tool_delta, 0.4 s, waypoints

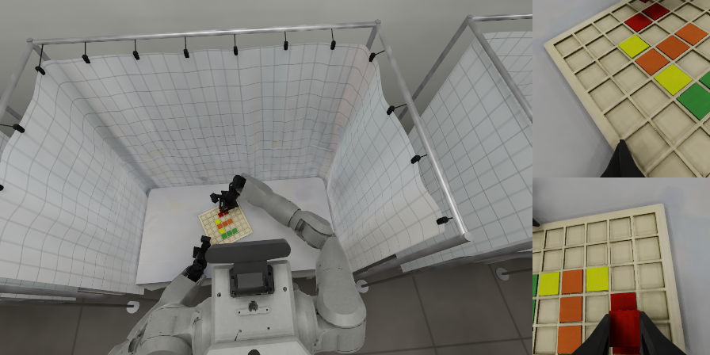R -231 1310 465, -53 75 -39, -41 19 89, 22. L -288 1336 302, 8 62 78, 98 10 -18, 0. Camera 1355, 0 90 45, 100 0 0

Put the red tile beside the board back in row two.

R507497511501500500494 L496500501500498500500
